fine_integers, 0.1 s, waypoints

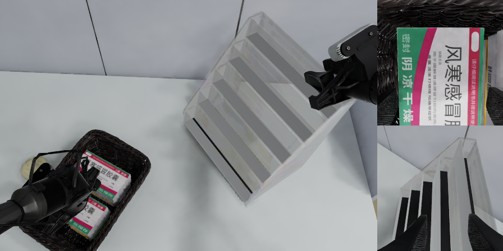R 389 -268 406, 70 38 -61, 55 -82 12, 40. L 220 229 106, 14 22 -96, 87 -49 2, 85. Camera -20 -7 897, 50 -3 -86, 1 -100 4
38861,-26794,40629,-25464,-8612,-13066,3971,21962,22875,10571,-25925,-15130,-3598,8468

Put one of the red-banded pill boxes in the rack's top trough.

38845,-26732,40552,-25469,-8620,-13046,3957,21814,23058,10037,-25862,-15133,-3471,7822
